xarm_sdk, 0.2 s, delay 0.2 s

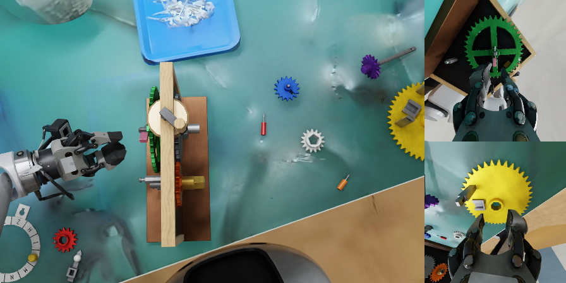R 300 -514 63, 1 0 -100, -78 -62 -1, 47. L 421 130 150, 6 -97 -22, 69 -12 72, 17. Camera 233 5 946, 17 -5 -98, -30 -96 0
right.set_servo_cartesian([300.1, -514.2, 62.9, -179.4, -0.3, -51.5])
right.set_gripper_position(333)
left.set_servo_cartesian([421.2, 130.2, 149.8, 106.9, 41.6, 14.8])
left.set_gripper_position(122)

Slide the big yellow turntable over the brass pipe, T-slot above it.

right.set_servo_cartesian([298.7, -514.8, 57.3, -179.5, -0.1, -51.5])
right.set_gripper_position(341)
left.set_servo_cartesian([421.1, 130.1, 149.8, 106.9, 41.6, 14.8])
left.set_gripper_position(119)
